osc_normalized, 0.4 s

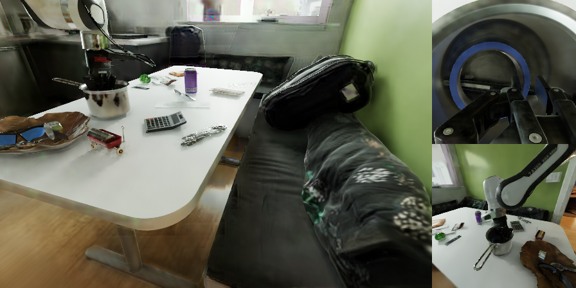R 574 305 63, -13 -7 -99, -90 -41 15, 24. Camera 266 -514 324, 66 56 -50, 65 -76 3

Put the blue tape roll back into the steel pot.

[0.056, 0.033, 0.389, 0.014, -0.041, 0.003, -0.52]
